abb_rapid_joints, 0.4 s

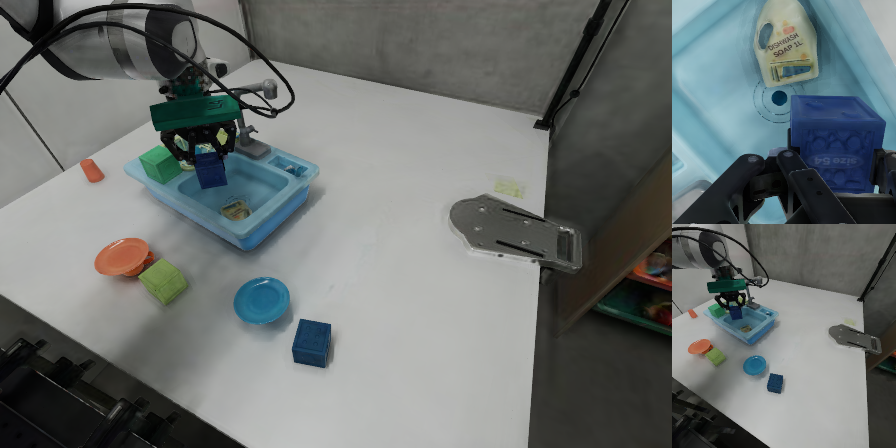R joints -11 43 21 -104 -22 141 -21, 627 98 145, -3 1 -100, -70 72 3, 46. Camera 215 -373 572, 63 28 -72, 41 -91 0
MoveAbsJ [-11.2,42.9,20.7,-104.4,-22.2,141.0,-21.0], vmax, fine, tool0;
g_MoveTo 45.9;

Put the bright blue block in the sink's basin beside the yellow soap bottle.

MoveAbsJ [-9.3,51.5,18.4,-98.6,-26.7,145.4,-23.7], vmax, fine, tool0;
g_MoveTo 5.6;
